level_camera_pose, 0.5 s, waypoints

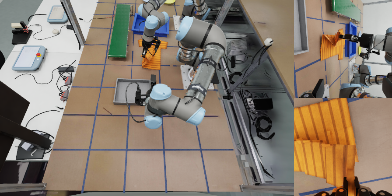R 12 888 893, -15 99 5, -22 2 -98, 12. L 60 716 515, 0 34 94, 0 -94 34, 88. Camera 1027, 4 87 49, 100 -4 0
R503722473485599505478502402012 L515679379500534594500406534088

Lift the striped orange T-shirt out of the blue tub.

R501739460495600502485501401000
